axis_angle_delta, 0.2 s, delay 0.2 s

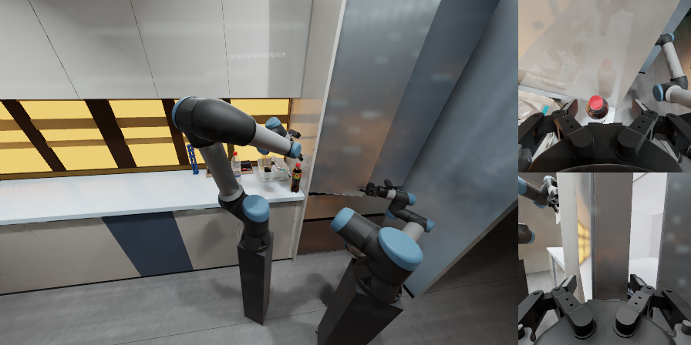R 624 -269 66, 6 100 7, 100 -6 0, 85. L 451 157 285, 43 -48 -76, -74 -67 1, 85. Camera -460 52 666, 81 32 -49, 37 -93 0

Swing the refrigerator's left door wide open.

right position: -0.3 -0.2 10.5; rotation: -0.83 -0.07 0.55 2.5; gripper: 8.5
left position: 0.0 0.0 0.0; rotation: 0.44 0.77 0.46 0.1; gripper: 8.5
